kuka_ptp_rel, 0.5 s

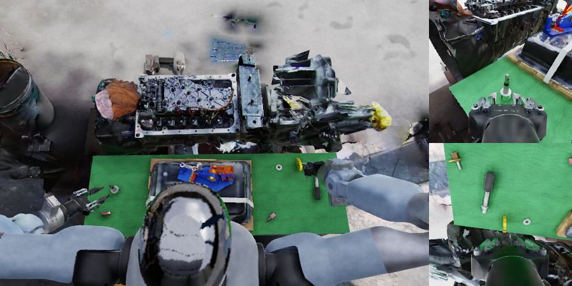R joints -83 -33 7 123 -71 2 -8, 386 -369 578, 48 12 -87, -25 97 -1, 20. L joints 49 18 54 -113 -59 -36 8, 244 368 537, 59 -50 -64, -64 -77 1, 38. Camera -28 -38 1726, 38 1 -92, 6 -100 1

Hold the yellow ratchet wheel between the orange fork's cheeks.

R: PTP_REL {A1 -3.89, A2 2.24, A3 2.69, A4 -1.62, A5 -1.74, A6 -0.38, A7 -1.00}
R: GRIP(20.1)
L: PTP_REL {A1 -4.59, A2 -2.26, A3 3.50, A4 0.55, A5 1.76, A6 2.41, A7 -1.01}
L: GRIP(38.5)
